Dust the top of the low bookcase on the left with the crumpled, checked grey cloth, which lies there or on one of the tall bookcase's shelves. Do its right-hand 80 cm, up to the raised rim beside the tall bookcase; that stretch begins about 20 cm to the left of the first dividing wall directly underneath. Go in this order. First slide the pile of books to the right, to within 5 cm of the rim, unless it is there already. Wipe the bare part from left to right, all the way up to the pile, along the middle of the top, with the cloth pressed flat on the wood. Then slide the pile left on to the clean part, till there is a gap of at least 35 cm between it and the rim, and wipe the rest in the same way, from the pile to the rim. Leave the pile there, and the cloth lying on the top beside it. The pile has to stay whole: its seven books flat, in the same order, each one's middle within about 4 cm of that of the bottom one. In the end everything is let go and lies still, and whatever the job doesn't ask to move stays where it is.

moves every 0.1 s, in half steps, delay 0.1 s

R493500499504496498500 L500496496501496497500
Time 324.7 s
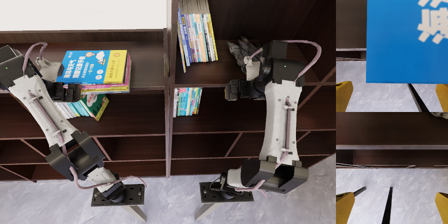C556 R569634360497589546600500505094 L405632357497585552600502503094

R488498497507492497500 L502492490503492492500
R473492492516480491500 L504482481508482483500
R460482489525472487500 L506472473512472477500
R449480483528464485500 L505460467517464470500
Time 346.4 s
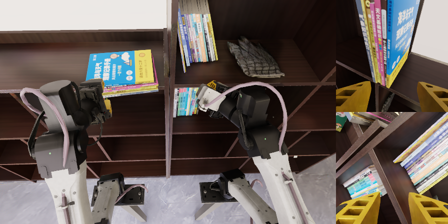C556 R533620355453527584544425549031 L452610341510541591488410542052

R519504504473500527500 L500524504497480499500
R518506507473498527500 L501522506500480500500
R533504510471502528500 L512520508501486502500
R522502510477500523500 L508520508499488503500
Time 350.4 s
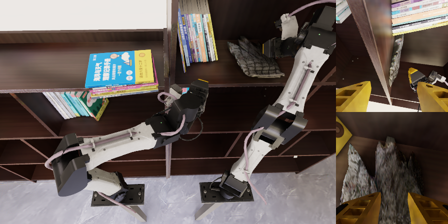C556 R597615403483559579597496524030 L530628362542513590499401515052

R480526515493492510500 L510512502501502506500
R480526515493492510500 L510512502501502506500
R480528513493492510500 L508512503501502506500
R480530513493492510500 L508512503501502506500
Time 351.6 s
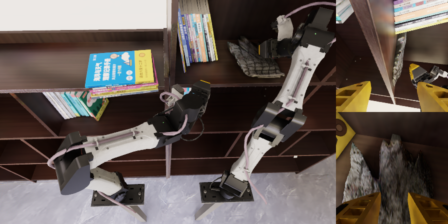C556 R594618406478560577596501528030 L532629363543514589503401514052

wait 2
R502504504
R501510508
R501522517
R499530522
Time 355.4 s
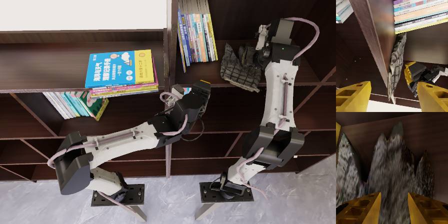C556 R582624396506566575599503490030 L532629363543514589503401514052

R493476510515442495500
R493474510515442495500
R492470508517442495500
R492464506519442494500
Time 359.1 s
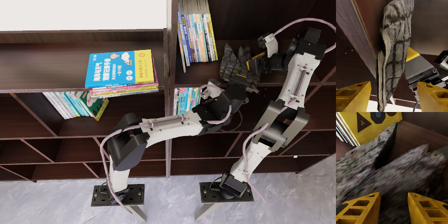C556 R581629399447554565578501563030 L565631372545514588502401515052

R492502492 L509506511
R496502495 L509506511
R497504499 L512508512
R499504498 L512510512
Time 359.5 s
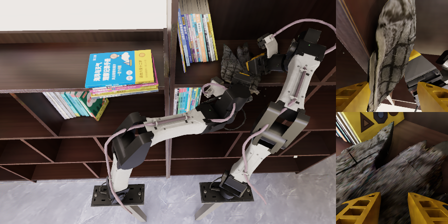C556 R581628398447554565578502562030 L568631373545514588502401515052

L512508512
L510506513
L508506512
L502504510
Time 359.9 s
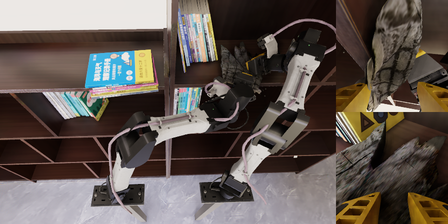C556 R581628398447555565579502562030 L570631374545515588503401515052

L498504510
L495502509
L495502509
L495502509
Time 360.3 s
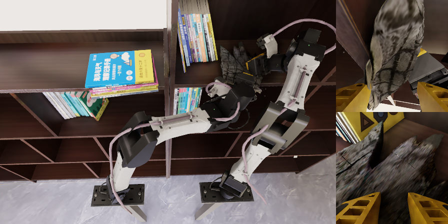C556 R581628398447555565579502562030 L571632374545515588503401515052

L495502509
L496502506
L497502503
L497502503
L497502503
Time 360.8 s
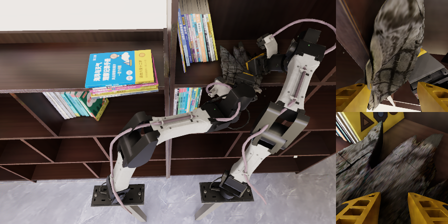C556 R581628398447555565579502562030 L571632374544515588503401515052

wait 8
R501504502497500497500 L498504501
R501506502493500494500 L498506501
R501508502488500488500 L498506501
R502510505485500485500 L498506501
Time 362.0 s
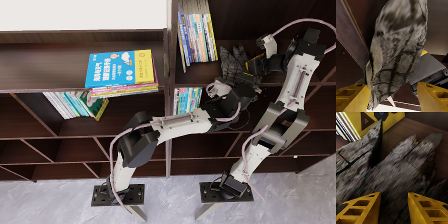C556 R580629397448557564579502562030 L571632374544515589503401515052

R508512514490502487500
R512510517494506492500
R513510520495510493500
R513508525493514494500
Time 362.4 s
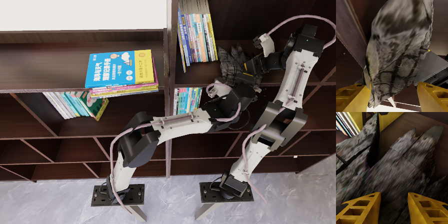C556 R579629397451562561578502562030 L571632374544515589503401515052

R513508525494514496500
R514508527495516498500 L497506499
R517508528495518498500 L497506499
R516510521493514499500 L497504499
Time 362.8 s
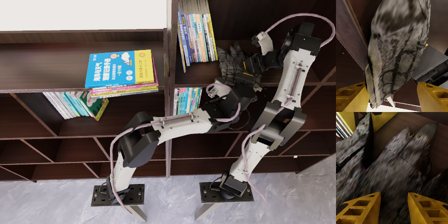C556 R579629399456565562581500559030 L571632374544514589502401514052

R513508514495512502500
R513506514496508502500
R512506512496506502500
R512506512496506502500
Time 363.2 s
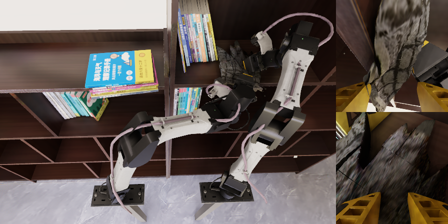C556 R579630400458566562583500556030 L571633374544514589503401515052

R512504512498506501500
R509504511
R508504508
R507502506 L500496500
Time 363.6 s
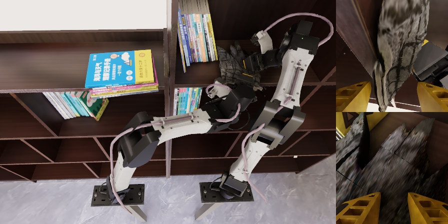C556 R580630401458566562584502555030 L571633374544515589503401515052

R506502504 L500496500
R505502502 L500496500
R503502501 L500494500
L500494500
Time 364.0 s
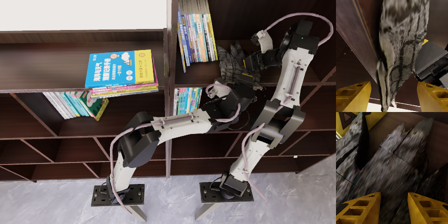C556 R580630401459566563584502554030 L571633374544515589503401515052

L500494500
L499494498
L501494497
L501494497
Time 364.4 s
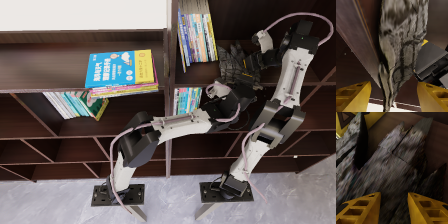C556 R581630401459566563584501554030 L571633374544515589504401515052

L501494497
L501494497
L501494497
L501494497
R499500494 L502490499
R500500489 L500486500
R499500483 L500486500
R498500475498496501500 L502482499
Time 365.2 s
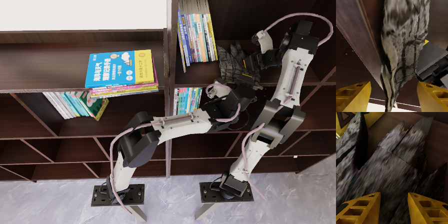C556 R581630401459566563584501554030 L571634374543516589505401515052

R498498477 L504474489503498497495
R500498480 L506464480503496497495
R499498483 L504464481503496497490
R499498483 L502466486504496494490
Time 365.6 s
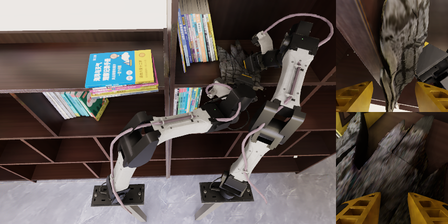C556 R581630401459566563584501555030 L570634374542517589506401516045

R499498478 L503474488502496495494
R499498474 L504478489502494495500
R501498467 L507478490502494495500
R501498462 L507480490502494495500
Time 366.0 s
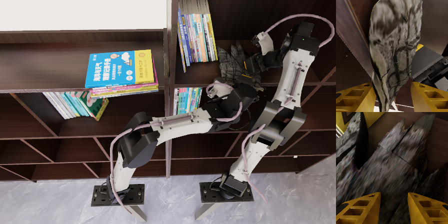C556 R581630399459566562584501555030 L570632374541516590505401515037

R499496468 L506490493
R498496470 L504502498
R498496470500496500500 L503508501
R497494469 L503508503
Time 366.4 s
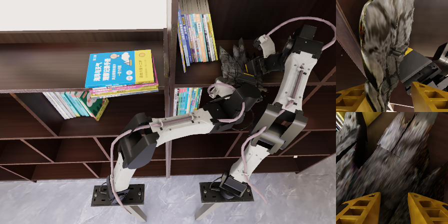C556 R581631395459567562584501554030 L570628372539514591502401514037

R498494470 L505510502
R497494477 L505510502
R496494476502496499500 L503510503501496502500
R496494476 L502510505
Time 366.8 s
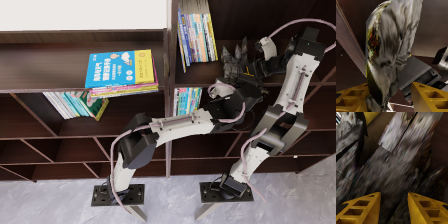C556 R582631393459567561583501555030 L570628372539514591502401514037

R495492474 L502510504
R495492478 L501506502
R495492485
R494492487
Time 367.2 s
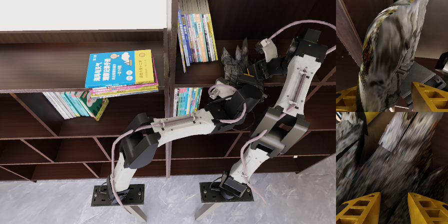C556 R582631391459568561583501556030 L570629372538514592502401514037

R494492487
R495492489
R495492489
R494492492
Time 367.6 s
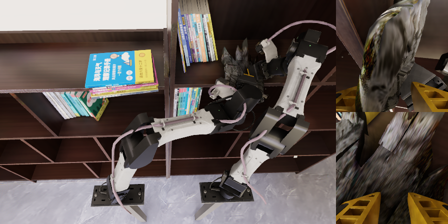C556 R582631390459568561583501556030 L570629372537514592502401514037

R495492493
R494494496
R495494498
R496494500
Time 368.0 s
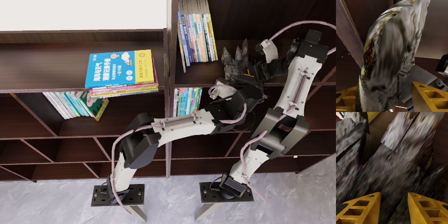C556 R582631389459568561583501556030 L571629372537514592502401514037

R496494500
R496496500
R496496500
R496496502
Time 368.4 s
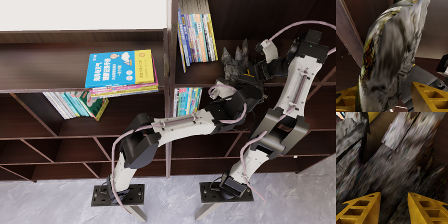C556 R582631389459568561583501556030 L571629372537514592502401514037

R496496502
R498496501
R498496501
hold
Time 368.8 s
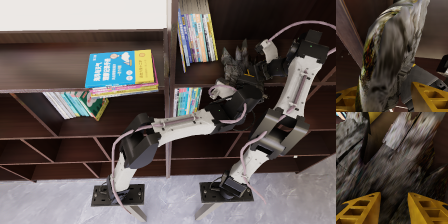C556 R581630389458567561583501556030 L571629372537514592502401514037

hold
hold
hold
hold
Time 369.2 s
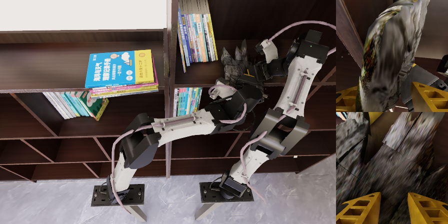C556 R581630389458567561583501556030 L571629372537514592502401514037

hold
L500502500498500501495
L500502500498500501495
L500500500500500500490
L500498500499500498490
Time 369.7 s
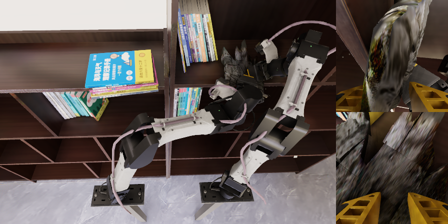C556 R581630389458567561583501556030 L571630372537514592503401514031

L500498500500500500490
L500496500499500498490
L500496500499500498490
L500496500499500498491
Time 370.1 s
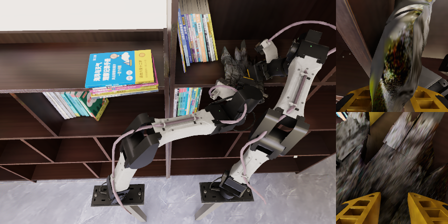C556 R581630389457567561583501556030 L571630372538514592503401514017

L500496500499500498493
L500496500499500498495
L500496500499500498495
L500494500501500497505
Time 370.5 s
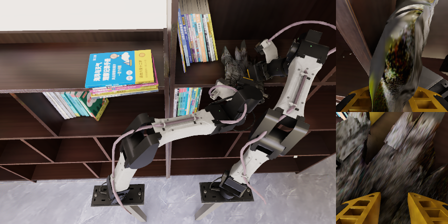C556 R581630388457567561583501556030 L571630372538515592503401515016

L500494500
L500494500
L500494500
L500494500
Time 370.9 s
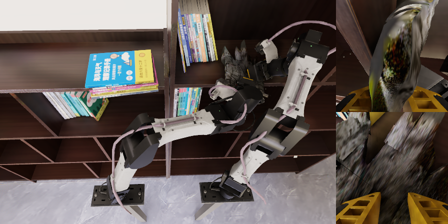C556 R581630388457567561583501556030 L571630372538515592503401515016

L500494500
hold
hold
hold
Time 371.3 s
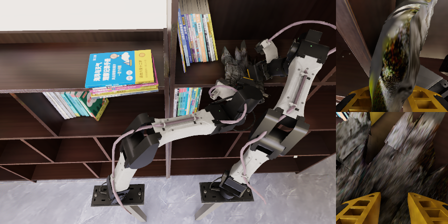C556 R581630389457567561583501556030 L571630372538514592502401514016

hold
hold
hold
hold
hold
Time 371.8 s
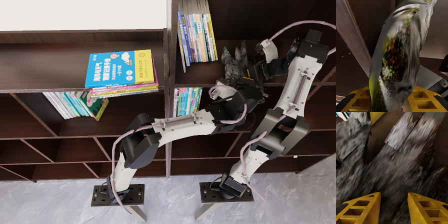C556 R581630388457567561583501556030 L571630372538514592502401514016

hold
hold
hold
hold
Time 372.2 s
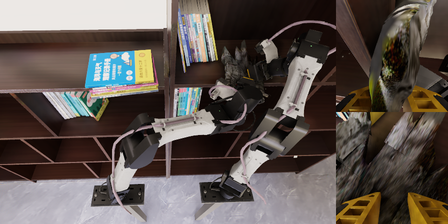C556 R581630388457567561583501556030 L571630372538514592502401514016

hold
hold
hold
hold
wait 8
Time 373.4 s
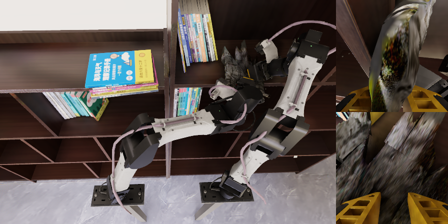C556 R581630388458567561583501556030 L571630372538514592502401514015

hold
hold
hold
hold
hold
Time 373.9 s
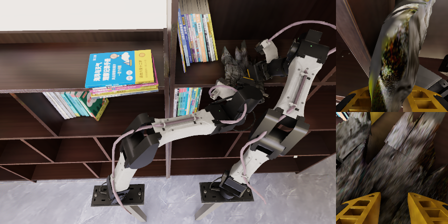C556 R581630388458567561583501556030 L571630372538514592502401514015

hold
hold
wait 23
R509486500501502502500
R517470499503504503500
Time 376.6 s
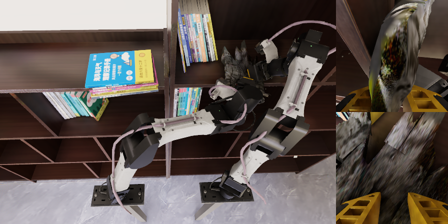C556 R581630388458567561583501556030 L571630372538514592502401514015

R534448494507512506500
R546436490511516506500
R534448494511512506500
R531458477510518507500
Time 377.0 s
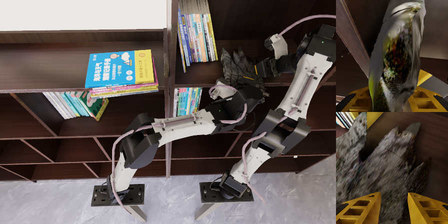C556 R587622386463566565586499550030 L571629372538514592502401514015

R534468459506524508500
R536468447504528509500
R529468432507532506540 L497490497496502502500
R526474425506534504540 L492478497
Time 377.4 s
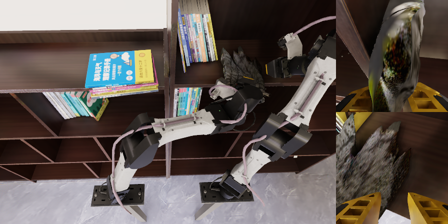C556 R594619380471564571592500538041 L571629372538514592503401514015

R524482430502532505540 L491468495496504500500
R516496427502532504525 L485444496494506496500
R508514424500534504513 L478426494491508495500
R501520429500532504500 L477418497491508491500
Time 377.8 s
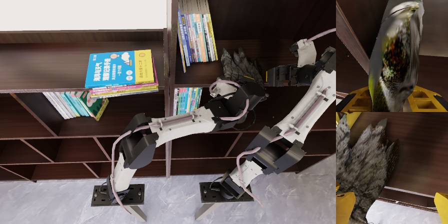C556 R598616368484563576598500521093 L570627371539520590509402518013

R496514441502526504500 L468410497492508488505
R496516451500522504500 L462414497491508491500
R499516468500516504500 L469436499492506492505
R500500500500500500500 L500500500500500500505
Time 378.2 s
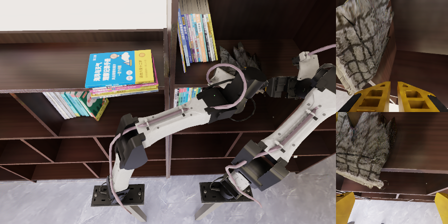C556 R597618358494562578600500507093 L566614369544523587509403521006

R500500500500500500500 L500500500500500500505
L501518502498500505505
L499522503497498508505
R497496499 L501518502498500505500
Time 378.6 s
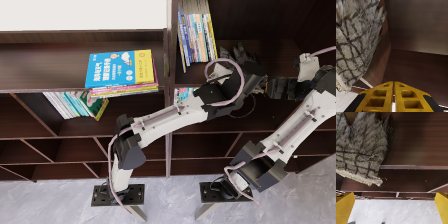C556 R598619358496563577600500506093 L566610369545521587506402520000

R497496499 L501518502498500505500
R497496499 L501518502498500505500
R496496500 L501518502498500505500
R494496511502494499495 L501518502498500505540
R492496521503490501495 L501516502498500505540
R489492549505478502490 L501516502498500505531
R485490575507468501490 L501514502499500503511
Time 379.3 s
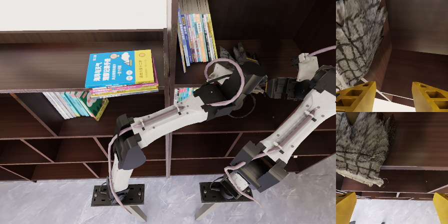C556 R597619359494563577600500508087 L566611369545522587507402521043

R488492562507472501490 L501512502499500503505
R485490564507470501490 L501508502
R480482572511466500490
R476484574512464501490
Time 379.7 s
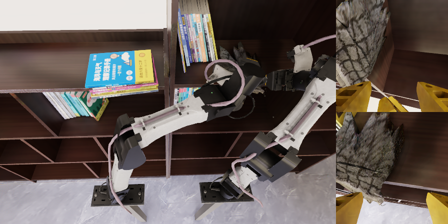C556 R596618369483562577598501521072 L566612369544523587508403521051

R470498577508462503490
R465502579508462503490
R467500565508466503490
R464508562506468504490 L499506498
